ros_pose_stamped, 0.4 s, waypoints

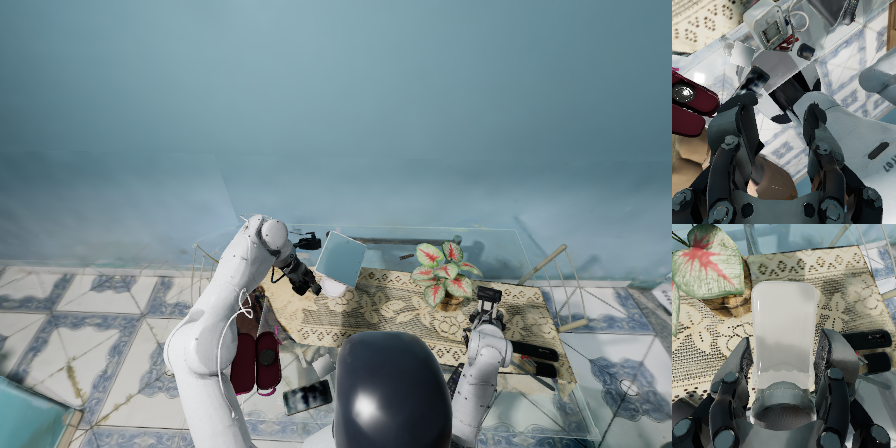R 483 -433 235, 73 -37 -58, -37 -92 13, 58. L 484 139 413, -13 -43 -89, -46 -77 44, 39. Camera -49 47 1281, 68 1 -74, -1 -100 -3
right_pose: {position: {x: 0.4835, y: -0.4328, z: 0.2348}, orientation: {x: 0.877, y: -0.140, z: 0.438, w: 0.141}}
right_gripper: {position: 0.0581}
left_pose: {position: {x: 0.4839, y: 0.1392, z: 0.4130}, orientation: {x: 0.942, y: -0.245, z: -0.010, w: 0.230}}
left_gripper: {position: 0.0385}

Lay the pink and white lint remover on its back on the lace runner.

right_pose: {position: {x: 0.5422, y: -0.5211, z: 0.1238}, orientation: {x: 0.936, y: -0.230, z: 0.246, w: 0.101}}
right_gripper: {position: 0.0169}
left_pose: {position: {x: 0.4838, y: 0.1392, z: 0.4126}, orientation: {x: 0.942, y: -0.245, z: -0.010, w: 0.229}}
left_gripper: {position: 0.0397}
